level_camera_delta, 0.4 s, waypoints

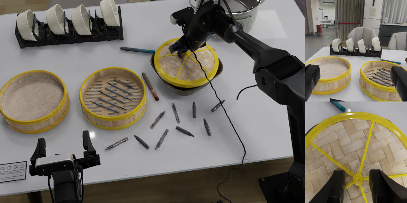R 116 833 824, -22 91 35, 85 0 53, 27. L -211 764 448, -19 -2 98, 98 -1 19, 90. Camera 966, 1 80 60, 100 -1 0

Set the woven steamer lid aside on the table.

R500506499498500500499
